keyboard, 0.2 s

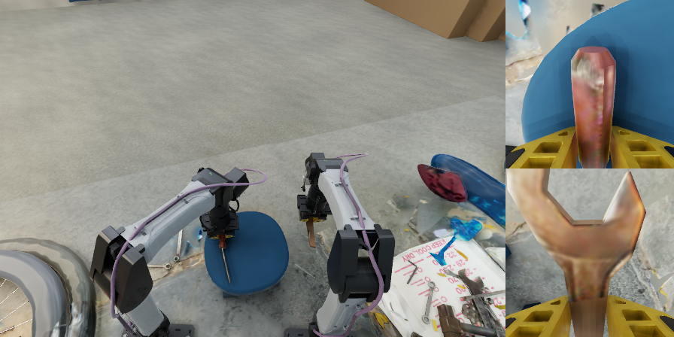R 192 694 401, 0 100 0, 100 0 -4, 23. L -87 681 338, -1 100 -2, 99 2 12, 20. Camera 837, 1 75 67, 100 -1 0

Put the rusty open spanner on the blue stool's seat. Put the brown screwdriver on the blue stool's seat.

R> x23 L> x20
